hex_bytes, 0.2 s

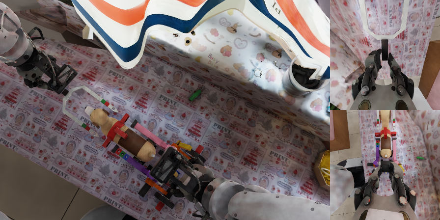R 12 842 64, -60 68 42, 59 1 81, 21. L -300 927 290, 26 95 -19, -60 0 -80, 16. Camera 1030, 0 97 23, 100 0 0

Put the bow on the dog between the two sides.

800800800800800800FFF83C80380C800800800FFF
